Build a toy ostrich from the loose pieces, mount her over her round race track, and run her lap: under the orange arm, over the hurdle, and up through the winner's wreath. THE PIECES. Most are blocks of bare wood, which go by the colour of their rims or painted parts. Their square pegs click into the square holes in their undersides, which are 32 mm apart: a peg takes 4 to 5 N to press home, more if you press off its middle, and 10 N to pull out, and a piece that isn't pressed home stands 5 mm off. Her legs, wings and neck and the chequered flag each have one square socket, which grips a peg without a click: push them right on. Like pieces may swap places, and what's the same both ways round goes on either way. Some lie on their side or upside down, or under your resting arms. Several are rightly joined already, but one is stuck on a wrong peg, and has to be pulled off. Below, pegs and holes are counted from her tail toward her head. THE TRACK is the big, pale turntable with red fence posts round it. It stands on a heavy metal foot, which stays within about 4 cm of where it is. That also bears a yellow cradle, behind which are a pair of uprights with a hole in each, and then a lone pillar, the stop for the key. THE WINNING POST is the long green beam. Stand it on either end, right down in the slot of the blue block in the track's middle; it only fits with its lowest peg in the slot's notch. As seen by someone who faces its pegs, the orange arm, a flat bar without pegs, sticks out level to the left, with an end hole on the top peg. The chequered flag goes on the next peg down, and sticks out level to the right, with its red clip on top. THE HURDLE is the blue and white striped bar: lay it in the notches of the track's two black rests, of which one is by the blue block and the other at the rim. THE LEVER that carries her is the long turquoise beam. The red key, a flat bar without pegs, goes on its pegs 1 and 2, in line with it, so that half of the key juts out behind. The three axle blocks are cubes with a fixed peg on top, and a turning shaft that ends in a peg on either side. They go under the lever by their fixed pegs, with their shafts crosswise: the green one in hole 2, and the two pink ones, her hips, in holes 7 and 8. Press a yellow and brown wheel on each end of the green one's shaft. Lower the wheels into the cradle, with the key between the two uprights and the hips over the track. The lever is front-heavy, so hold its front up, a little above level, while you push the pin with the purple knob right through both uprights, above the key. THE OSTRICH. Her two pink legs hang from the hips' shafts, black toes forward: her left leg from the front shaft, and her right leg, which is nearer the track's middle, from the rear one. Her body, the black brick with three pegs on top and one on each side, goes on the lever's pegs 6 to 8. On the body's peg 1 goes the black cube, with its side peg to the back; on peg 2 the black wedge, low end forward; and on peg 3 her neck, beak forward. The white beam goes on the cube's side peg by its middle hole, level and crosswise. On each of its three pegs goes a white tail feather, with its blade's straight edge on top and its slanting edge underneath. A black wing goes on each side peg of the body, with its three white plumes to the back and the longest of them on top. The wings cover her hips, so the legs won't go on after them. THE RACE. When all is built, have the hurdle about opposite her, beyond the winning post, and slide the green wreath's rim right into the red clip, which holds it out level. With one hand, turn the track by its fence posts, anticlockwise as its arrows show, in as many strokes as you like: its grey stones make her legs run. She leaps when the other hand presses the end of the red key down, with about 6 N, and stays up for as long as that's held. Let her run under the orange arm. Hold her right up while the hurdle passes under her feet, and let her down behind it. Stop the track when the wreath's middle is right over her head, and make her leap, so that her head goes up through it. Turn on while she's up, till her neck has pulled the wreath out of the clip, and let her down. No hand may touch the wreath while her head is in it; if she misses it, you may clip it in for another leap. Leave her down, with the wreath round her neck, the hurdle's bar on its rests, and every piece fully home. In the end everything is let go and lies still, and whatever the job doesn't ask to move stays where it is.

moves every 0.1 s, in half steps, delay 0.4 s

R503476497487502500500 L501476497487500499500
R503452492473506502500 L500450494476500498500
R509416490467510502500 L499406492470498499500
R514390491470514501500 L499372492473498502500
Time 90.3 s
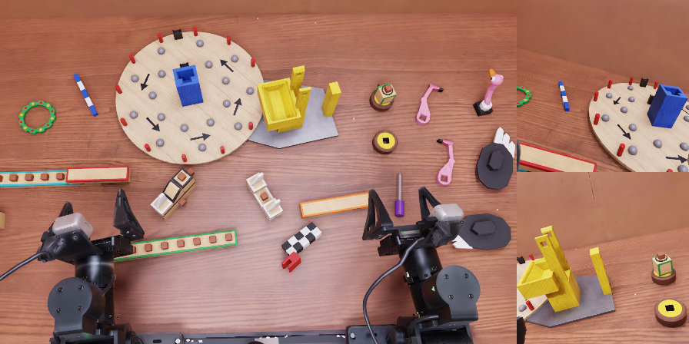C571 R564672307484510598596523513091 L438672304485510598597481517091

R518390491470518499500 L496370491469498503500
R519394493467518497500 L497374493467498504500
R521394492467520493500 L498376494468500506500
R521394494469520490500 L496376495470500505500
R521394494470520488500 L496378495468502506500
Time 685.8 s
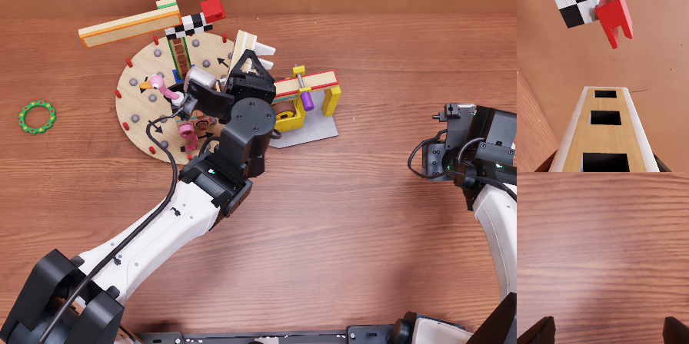C571 R596690332513585550599486497058 L501651356499515599527405515031

R569522513480528516500 L488572502511470483490
R564522512484526515500 L487566500508472486490
R566526511484528515500 L492564501503474490490
R570526510480528516500 L494546502506476487490
R569526513482526515500 L495534504508480486490
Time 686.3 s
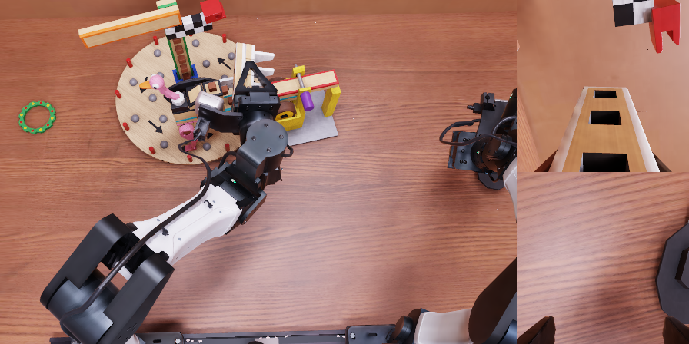C571 R611692333515592536598492480058 L501659357487503599510401504031

R560536512486522514500 L498522505503484492490
R548540510488518513500 L500510504500488496490
R540542509490516512500 L502502506501492497490
R531540508491514510500 L504502505501494497490
R512540504493510509500 L505502507501494497490
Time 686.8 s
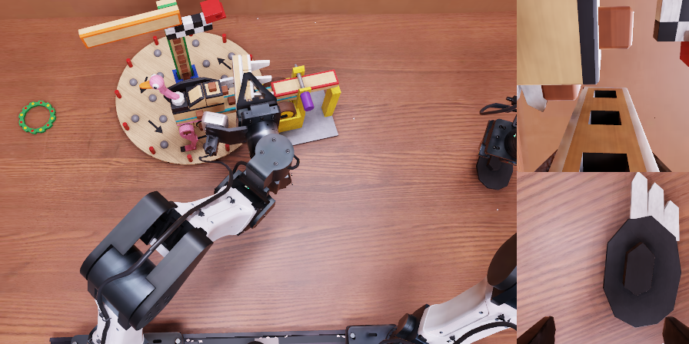C571 R626695335513596523593496464058 L500667357476500597503400501031

R503540501493506509500 L505502507501494497490
R497540499492504507500 L505502507501494497490
R497540499494502507500 L505502507501494497490
R496540500494502507500 L505502507502494499490
R496542500494502507500 L505502507502494499490
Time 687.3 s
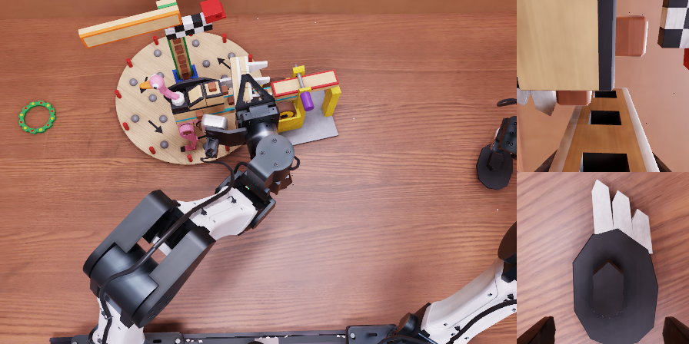C571 R631699335511598519591498458058 L500667357476500597502400501031

R494548496492502507500 L505502507
R492544495492502507500 L505504507
R491540493492502507500 L505504507
R491538493494502507500 L505504507
R491538493494502507500 L505504507
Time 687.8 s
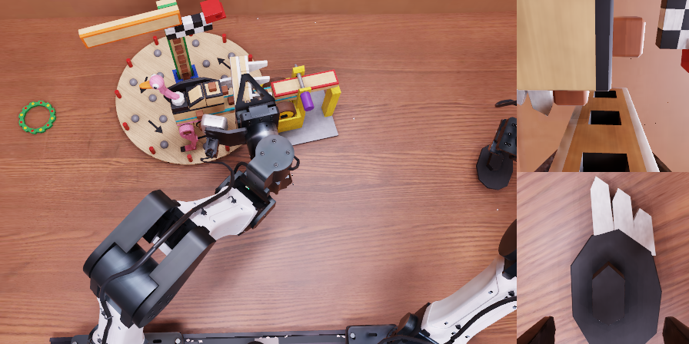C571 R631701336511598519591498458058 L500667357476499597501400500031

R490538491492502507500 L504504505
R490536491492502507500 L503502501
R490536491492502507500
R490536491492502507500
R490536491492502507500
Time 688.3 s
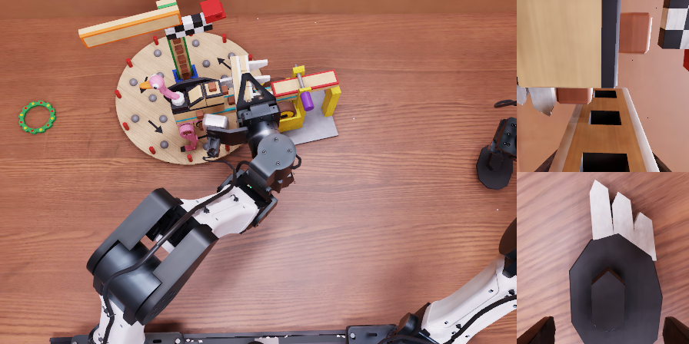C571 R631701336511598519591498458058 L500668358474499597501400500031

R490536491492502507500
R490532491492502507500
R492522495496502506500
R495510498
R496504500
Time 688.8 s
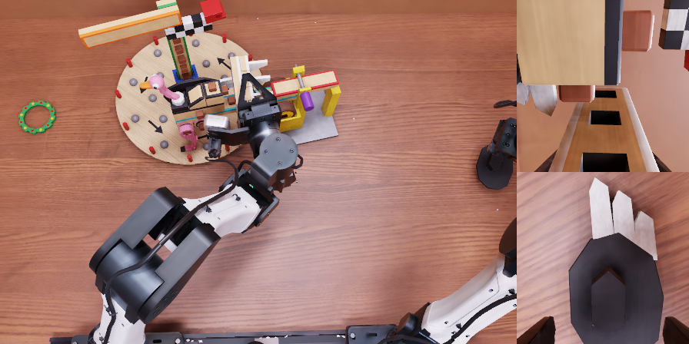C571 R631703336510598518591498458058 L500668358473499596502400500031

R497504499
R497504499
R497504499
R497504499
R497504499
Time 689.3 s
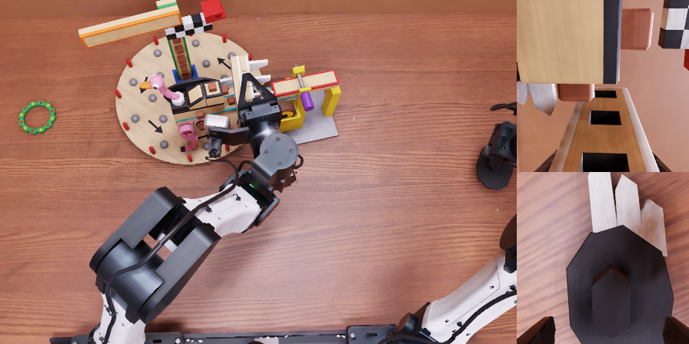C571 R630706335508598516590500457058 L500668358473499596502400500031

R497504499
R497504499
R497504499
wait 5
R503508501
R504514500501498497500
R505518502
R504514500
R505512502
R505514502
R505516502
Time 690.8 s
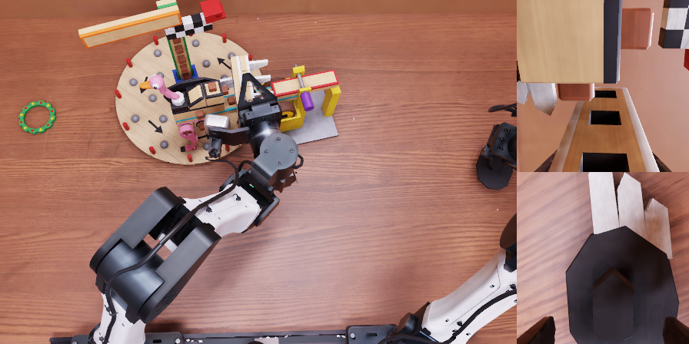C571 R630708335508598516590500457058 L500668358473499596502400500031

R504512500
R504506500
R504500500
R505498502
R505498502
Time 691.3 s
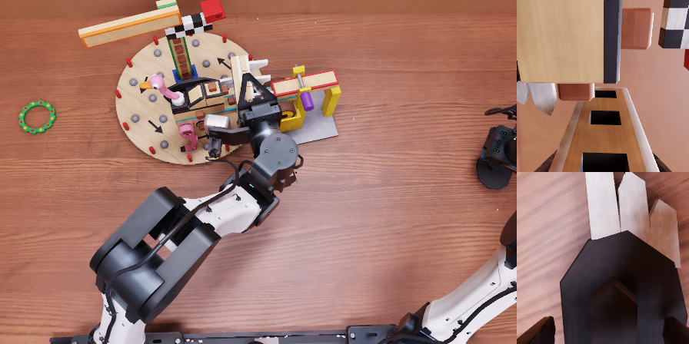C571 R631711336508598516590500457058 L500668358473499596502400500031

R505498502
R505498502
R505498502
R505498502
R504498500
R504498500
R504498500
hold
R504498500
R504498500501500497460
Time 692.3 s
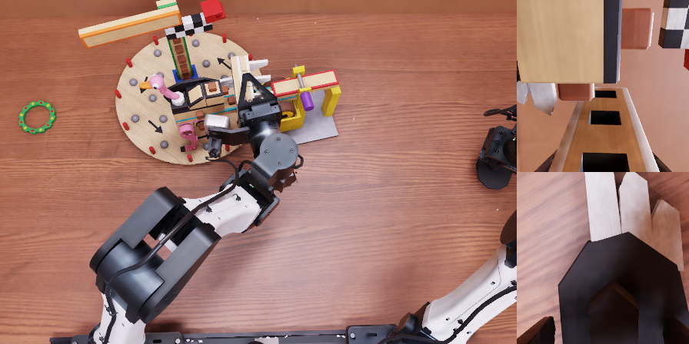C571 R631711336508598516591500458058 L500668358473499596502400500031

R504498500501500497460
R501498497499500498463
R500498496499500498477
R501498497499502498477
R501498497500502500477
R500500496
